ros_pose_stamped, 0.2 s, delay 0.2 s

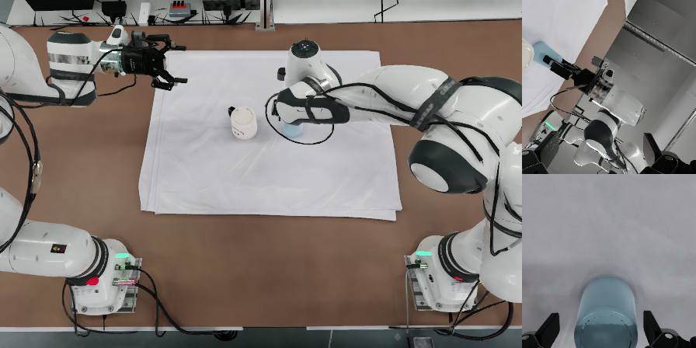R 486 -83 63, 2 0 -100, 0 -100 0, 89. L 515 239 316, -5 -99 -11, 50 -11 86, 89. Camera -98 23 1035, 36 1 -93, -1 -100 -1
right_pose: {position: {x: 0.4865, y: -0.0834, z: 0.0625}, orientation: {x: -1.000, y: 0.002, z: -0.009, w: 0.002}}
right_gripper: {position: 0.0890}
left_pose: {position: {x: 0.5150, y: 0.2386, z: 0.3157}, orientation: {x: 0.722, y: 0.179, z: -0.191, w: 0.641}}
left_gripper: {position: 0.0890}

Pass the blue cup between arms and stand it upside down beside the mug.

right_pose: {position: {x: 0.4802, y: -0.0887, z: 0.1797}, orientation: {x: -1.000, y: 0.003, z: -0.001, w: 0.001}}
right_gripper: {position: 0.0889}
left_pose: {position: {x: 0.5150, y: 0.2386, z: 0.3157}, orientation: {x: 0.721, y: 0.179, z: -0.191, w: 0.641}}
